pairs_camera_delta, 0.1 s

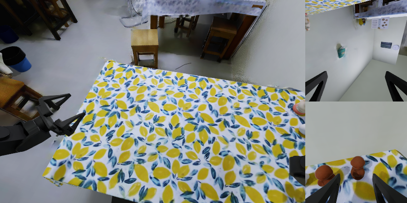R 661 324 482, 85 53 5, -45 77 -46, 55. L -273 14 473, 72 -57 39, -69 -64 34, 99. Base. Camera 646, 0 -52 -86

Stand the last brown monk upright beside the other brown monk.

R: position x=-24 y=-23 z=-20 rotation rx=+0.3 ry=+0.4 rz=+0.1 grip=+1 | L: position x=+0 y=+0 z=+0 rotation rx=-0.1 ry=+0.0 rz=+0.0 grip=+1 | base forward=+0 left=+0 turn_left=+0.0
